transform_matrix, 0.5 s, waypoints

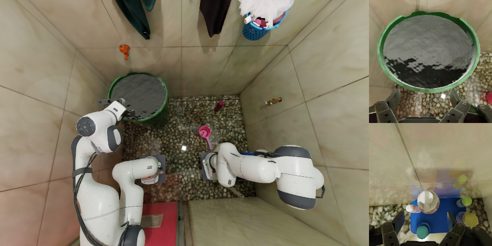R -59 -759 488, -3 -45 -89, -100 9 -1, 77. L 351 340 812, 48 1 -88, 3 -100 0, 87. Camera 69 -5 1544, 25 -3 -97, -6 -100 2
right matrix: -0.085 -0.996 -0.032 -0.059 -0.887 0.090 -0.453 -0.759 0.454 -0.010 -0.891 0.488; gripper: 0.077
left matrix: 0.876 0.027 0.482 0.351 0.026 -1.000 0.009 0.340 0.482 0.005 -0.876 0.812; gripper: 0.087

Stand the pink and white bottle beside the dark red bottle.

right matrix: -0.079 -0.996 -0.037 -0.062 -0.889 0.087 -0.449 -0.798 0.450 -0.003 -0.893 0.419
